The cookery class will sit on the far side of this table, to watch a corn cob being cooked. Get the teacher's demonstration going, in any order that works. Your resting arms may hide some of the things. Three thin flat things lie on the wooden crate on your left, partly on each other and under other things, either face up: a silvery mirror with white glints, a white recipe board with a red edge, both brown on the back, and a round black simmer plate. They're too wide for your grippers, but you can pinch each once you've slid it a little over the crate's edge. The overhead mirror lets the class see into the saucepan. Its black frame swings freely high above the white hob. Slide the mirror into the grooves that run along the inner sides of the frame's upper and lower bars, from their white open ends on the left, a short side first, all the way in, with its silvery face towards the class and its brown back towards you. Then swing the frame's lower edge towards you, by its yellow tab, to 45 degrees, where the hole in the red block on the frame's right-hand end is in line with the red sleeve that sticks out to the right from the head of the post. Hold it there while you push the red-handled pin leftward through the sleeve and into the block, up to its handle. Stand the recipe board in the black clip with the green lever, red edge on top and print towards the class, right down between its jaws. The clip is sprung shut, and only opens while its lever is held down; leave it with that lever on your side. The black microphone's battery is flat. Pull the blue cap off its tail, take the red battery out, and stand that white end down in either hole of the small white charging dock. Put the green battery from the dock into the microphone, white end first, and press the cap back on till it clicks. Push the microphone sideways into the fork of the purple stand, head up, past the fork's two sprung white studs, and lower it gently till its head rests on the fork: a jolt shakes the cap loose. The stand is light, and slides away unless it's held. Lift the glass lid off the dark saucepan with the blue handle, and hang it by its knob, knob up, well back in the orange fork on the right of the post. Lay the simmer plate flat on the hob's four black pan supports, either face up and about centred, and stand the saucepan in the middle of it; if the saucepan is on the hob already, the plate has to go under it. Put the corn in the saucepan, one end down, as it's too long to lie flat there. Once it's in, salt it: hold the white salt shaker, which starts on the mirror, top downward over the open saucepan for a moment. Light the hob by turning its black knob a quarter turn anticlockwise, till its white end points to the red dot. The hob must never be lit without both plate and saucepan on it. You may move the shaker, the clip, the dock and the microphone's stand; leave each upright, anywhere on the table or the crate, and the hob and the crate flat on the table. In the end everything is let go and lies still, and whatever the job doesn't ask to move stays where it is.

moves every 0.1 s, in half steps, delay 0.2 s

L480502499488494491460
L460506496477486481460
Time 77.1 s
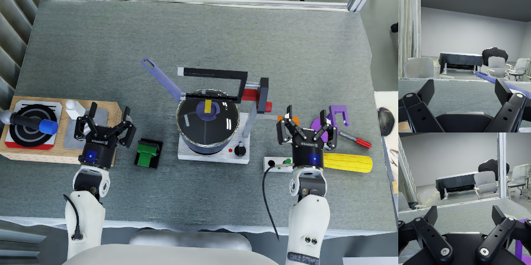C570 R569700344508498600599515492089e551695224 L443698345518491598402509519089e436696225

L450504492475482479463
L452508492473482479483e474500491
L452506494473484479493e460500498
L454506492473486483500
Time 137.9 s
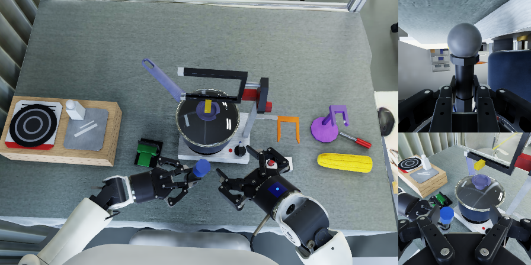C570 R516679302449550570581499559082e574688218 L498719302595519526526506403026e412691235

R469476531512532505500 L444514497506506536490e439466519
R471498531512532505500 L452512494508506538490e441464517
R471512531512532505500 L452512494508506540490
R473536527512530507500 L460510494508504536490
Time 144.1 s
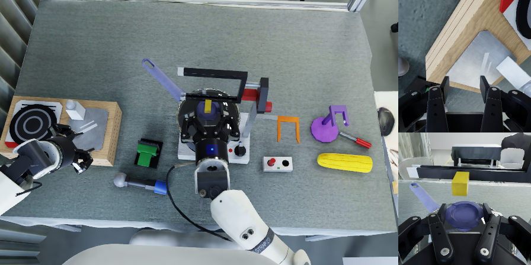C570 R505695341497526597600499503062e548692238 L420718325516586549559532425049e377661243

L452490538501472484500
L463492530502480490500
L465494532504480490500
L456494540503472486500
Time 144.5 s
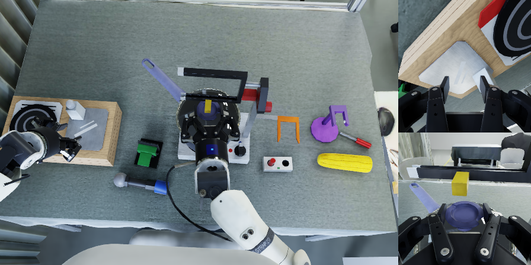C570 R505695341497526597600499503062e548692238 L411717331514585551573527437049e377660243

L463494530502480490500
L467494531504482490500
L454496540503474486500
L465496530502480490500
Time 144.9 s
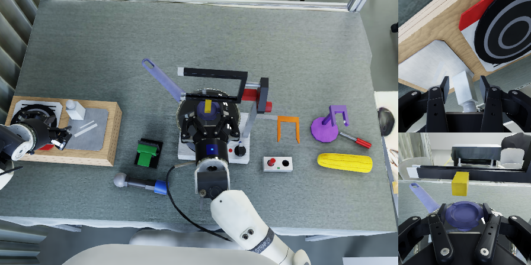C570 R505695341497526597600499503062e548692238 L403716338512583555583522449049e377661245

L467496531503480488500
L456498540503472484500
L465498530502478490500
L467494531504480490500
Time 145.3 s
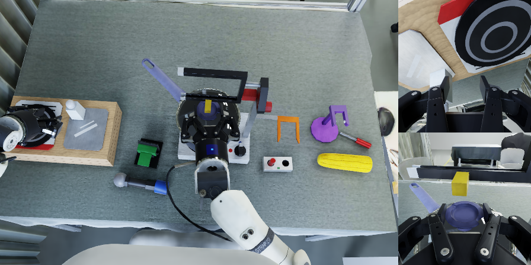C570 R505695341497526597600499503062e548692238 L395715344510581558592514464049e379662247

L456496540503474486500
L465496530502480490500
L477502529502484492500
L473508531502482490500
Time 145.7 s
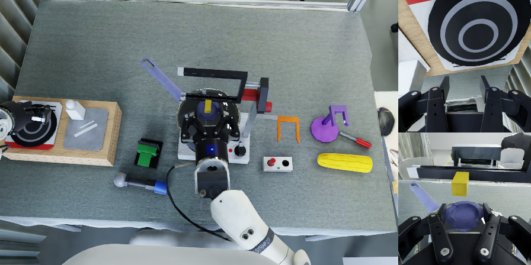C570 R505695341497525597600499503062e548692238 L386715351506580560598507480049e382662252

L475506531504482490500
L487510525504490494500
L497518516
L503520512
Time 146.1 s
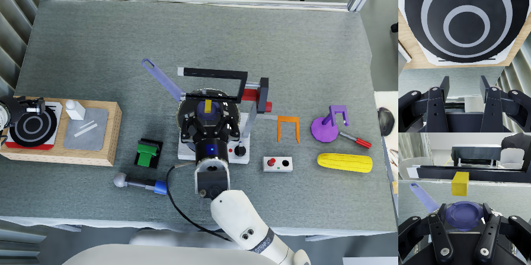C570 R505695341497525597600499503062e548692238 L381716356504579562600502492049e386663257

L502516510
L502512510
L502512510
L502512510500498498500
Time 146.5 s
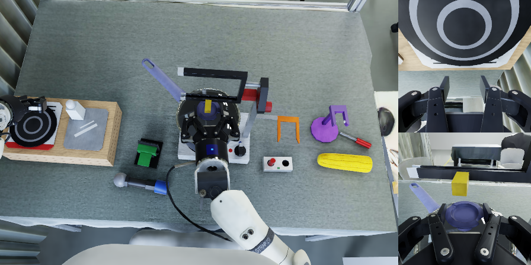C570 R505695341497525597600499503062e548692238 L380720358504578562600501493049e388663260

L502512508
L504506506
L504504502
hold
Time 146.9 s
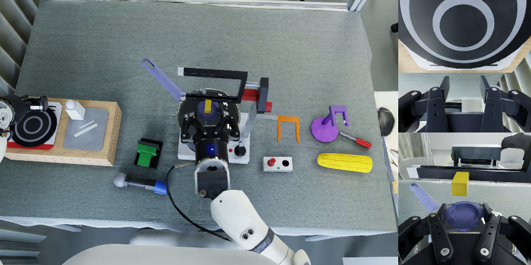C570 R505695341497525597600499503062e548692238 L380722360504579562600500494049e390663262

hold
hold
hold
hold
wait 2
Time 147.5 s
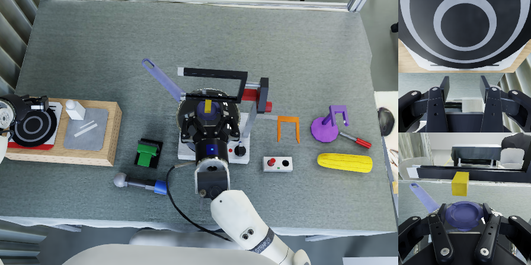C570 R505695341497525597600499503062e548692238 L380722360504578562600500493049e391663263

R500486500 L500510500
R500472500 L500520500
R500472498 L502522502
R500480494 L502520502
R503492472 L502512502
R504496454 L502510496
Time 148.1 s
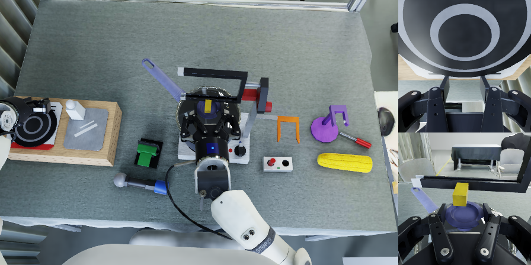C570 R505691340497526597600500503062e549692239 L380725360504578562600500493049e392663264

R505504438 L501510488
R507504430 L501510480
R509506426 L497510474
R506506454e498508450 L495510478
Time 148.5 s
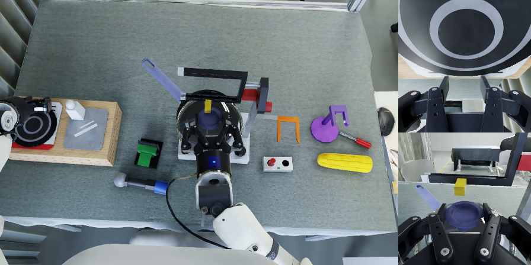C570 R506689330497525597600500503062e551693233 L381725360504577563600500493050e393664264

R518506459e500506446 L495510474
R532502447498504500490 L494510466
R537506436 L492510460
R550506452 L492510458
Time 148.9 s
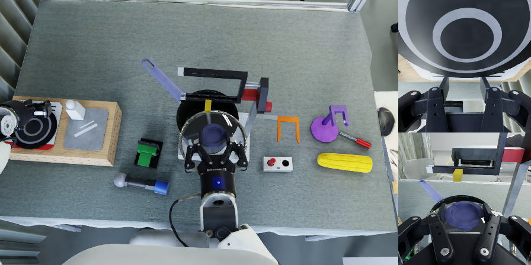C570 R509689320497525597600500503062e554694222 L381725357504577563600500493050e390665259

R563504467500504500490 L492510460
R573502475500506498490e536486444 L492508460
R571504477498504500490e534484444 L493508472
R575506479498506500490 L493508484
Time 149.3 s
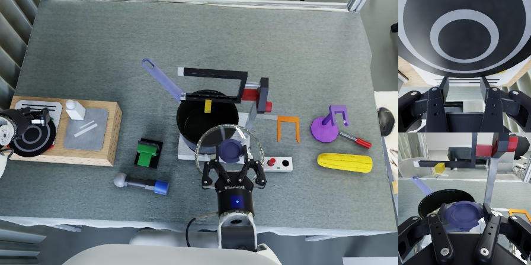C570 R519689311499525597600500501062e562693212 L380725351504577563600500493050e386666253

R575502483 L496508492
R546502490 L496508492
R546508490500504498490e521486473 L496508492
R557516487500504500490e526480463 L496508492
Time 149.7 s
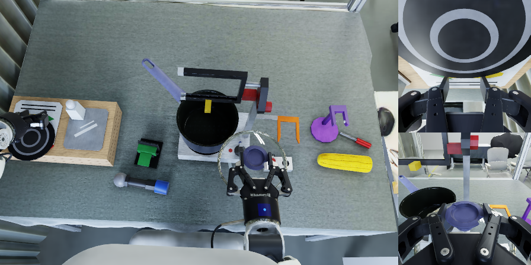C570 R533690307502526597600500498062e571689203 L380726349504577563600500493050e385667251

R571522483498506498490 L496508492
R563536485 L496508492
R555550485500504498490 L496508492
R551560486 L496508492
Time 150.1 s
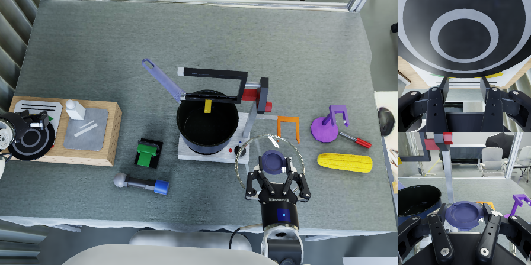C570 R544692305504525597600500496062e576684197 L380726349504577563600500493050e385667251

R546564488498504498490 L496508492
R542566490 L496508492
R532558493 L496508492
R524542501 L496508492
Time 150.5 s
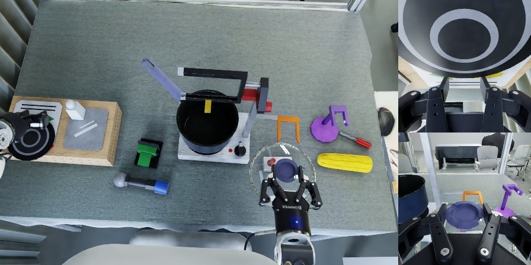C570 R554704303506525597600500493062e579681191 L380726349504577563600500493050e385667251

R518530507 L496508492
R515518523 L496508492
R512512538500502500490 L496508492
R508504546 L496508492
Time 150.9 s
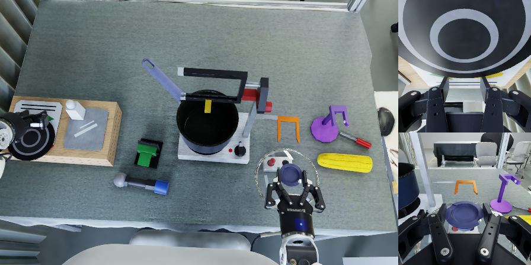C570 R558712303507526596600499493062e579681191 L380726349504577563600500493050e385667251

R504500544 L496508492
R502498538 L496508492
R499500530 L496508492
R499500524 L496508492
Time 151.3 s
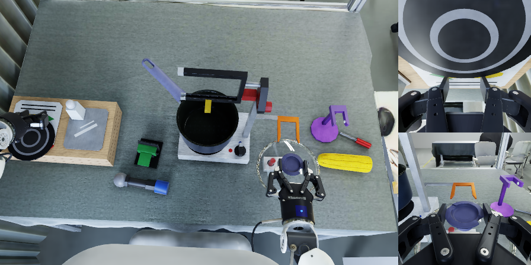C570 R560713311508526596600499492062e578684197 L380726349504577563600500493050e385667251

R501500520 L496508492
R501500518 L496508492
R501502518 L496508492
R499502518 L496508492
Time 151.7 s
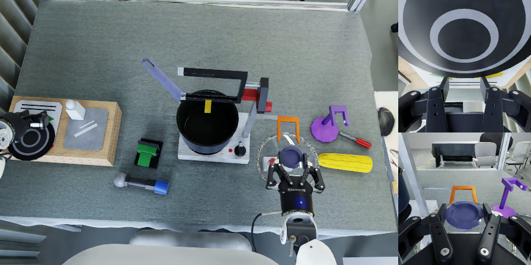C570 R560713315508525596600499492062e578685201 L380726349504577563600500493050e385667251

R499500516 L496508492
R498500510 L496508492
R500500506 L496508492
L496508492
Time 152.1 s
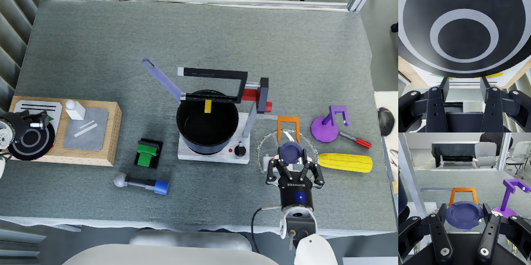C570 R560713318508525596600499492062e578686204 L380726349504577563600500493050e385667251

L496508492
L496508492
L496508492
L496508492
L496508492
L496508492
L496508492
L496508492
L496508492
L496508492
R499502522 L496482494498502500500
R500502546 L498456494
R501498556 L498452494504506504476
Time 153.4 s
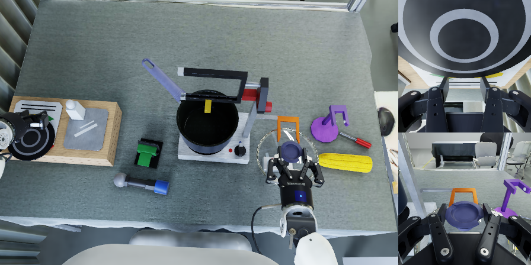C570 R560714319508526596600499492062e577686205 L380725349505578562600500493050e384666250

R500496554 L500464490510512506476
R500496552 L499476470514520509484
R500496550 L500474458519526511500
R502496538 L500478450517530513500
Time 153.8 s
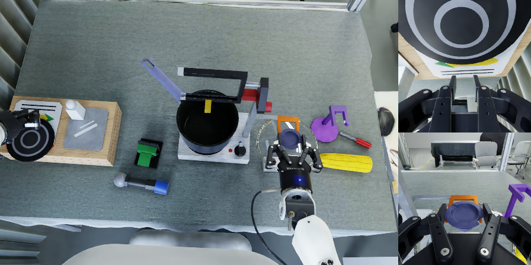C570 R561714329508526596600499492062e576688214 L380718347507575565599503486027e380664245

R499498526 L500478448519530513500
R499500514 L500476450519530513500
R498502506 L502478448517530513500
R498506502 L502476450519532513500
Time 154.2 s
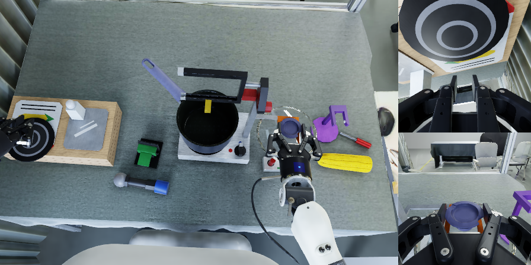C570 R562714336508526596600499492062e575688220 L381712337516566573593515466026e373658234

R498506500 L502478448519532513500
R498504500500500500515 L502480448519530513500
R498500500500500500515 L502478450519530513500
R498500500500500500513 L502480450517530515500
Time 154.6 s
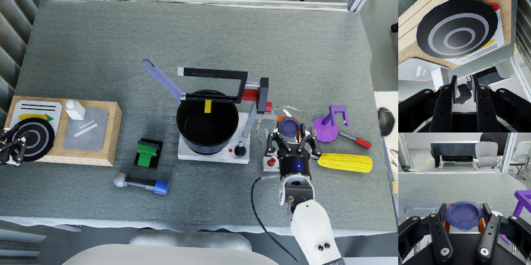C570 R562715337508526596600499492062e574688221 L382707328527557578581530450026e367650225

L502480452517530517500
L504482454519528517500
L504484456519526519500
L504490460519524521500
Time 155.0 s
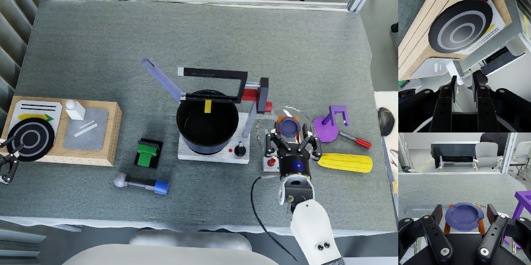C570 R561714337508525596600500492075e574688221 L383703318538549578564546439026e364641220

L504494466519522523500e495476486
L505498470519520525500
L505498472519518527500
L505502478519514529500
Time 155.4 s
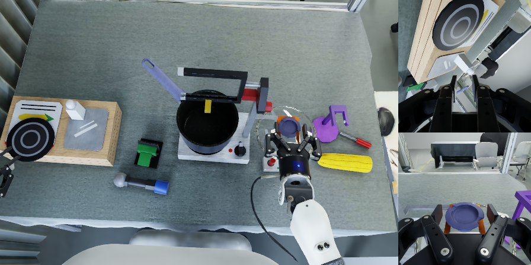C570 R561714337508525596600500492075e574688221 L384701310544545578544565438026e363635217

L507506482519512529500
L507508486519508529500
L506510490519508529500
L506512490519508529500
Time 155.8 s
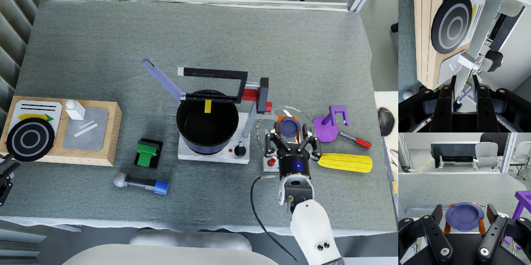C570 R561714337508525596600500492075e574688221 L385702306542542580522581446026e362633215

L506510492521506529500
L508510490521506529500
L508510490521506529500
L506510492521506529500
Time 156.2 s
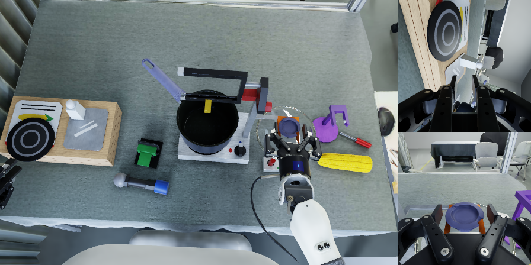C570 R561714337508525596600500492075e574688221 L385704304537539584499591458026e363635213

L506510492521506529500
L504508494521506529500e515538469
L506508494521506529500e517542467
L502510492521504529500
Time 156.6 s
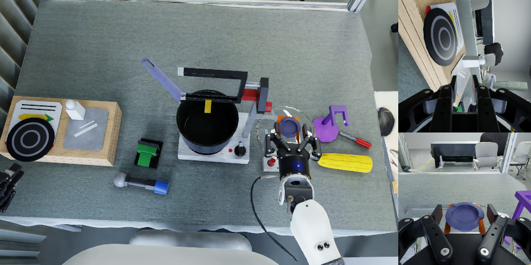C570 R561714337508525596600500492075e574688221 L386707302533534588475593473026e364639210

L504508494521504529500
L504508494521504529500
L504508494521506529500e523542473
L504508494521506529500e527544473
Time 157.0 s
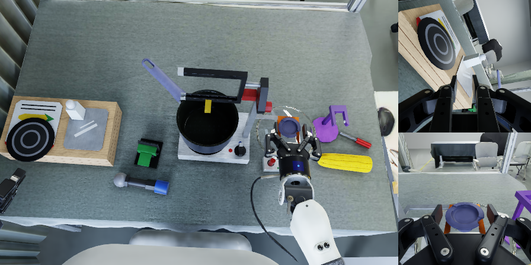C570 R561715337508526596600500492075e574688221 L387709300530528591453588489026e368647204

L502508496523504529500
L502506496523506529500
L502506496523506529500
L502506496523506531500
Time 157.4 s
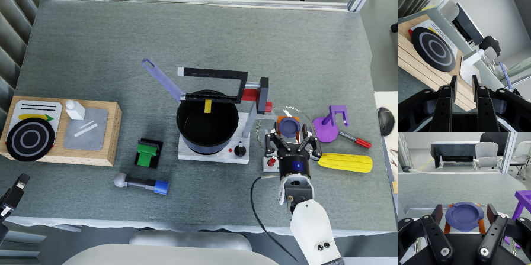C570 R561715337508526596600500492075e574688221 L388712298529520593434575504026e372654200

L504506496521504529500
L504506496521504529500
L504508496523506531500
L502508496521506531500
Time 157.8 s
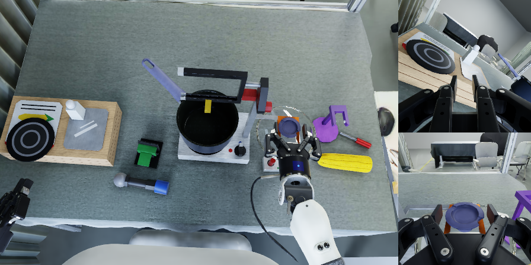C570 R561715337508526596600500492075e574688221 L389714296530513594419556518026e376660198

L502506498521504529500e505512512
L500506498521504531500e499506516
L502508498520506533500
L498506500518504533500
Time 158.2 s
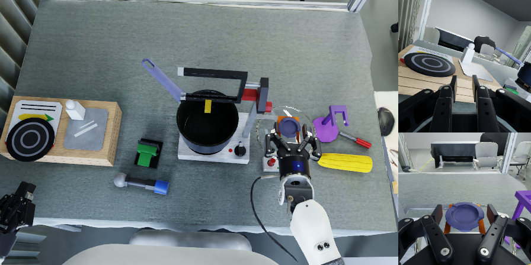C570 R561715337508526596600500492075e574688221 L389717294532505595410532529026e379665198

L498506502516502533500
L498504504516500533500
L496504504516500533500
L494504504514498535500
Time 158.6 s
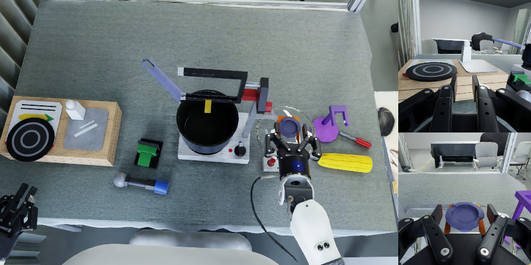C570 R561715337508526596600500492075e574688221 L389719293534503594406504534026e380666200

L494504506512498536500
L494502508512496536500
L490500510512496536500
L490500510510494536500e496498504
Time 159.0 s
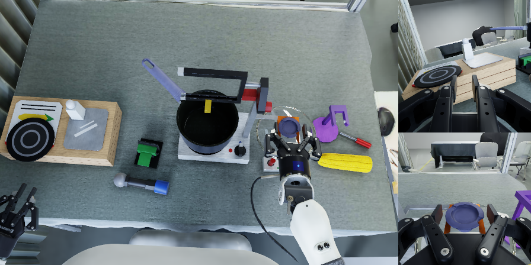C570 R561715337508526596600500492075e574688221 L387720294533503595408476532026e381668200

L489500513510494536500
L492500510508496536500
L489500513508494538500
L490500510510494538500
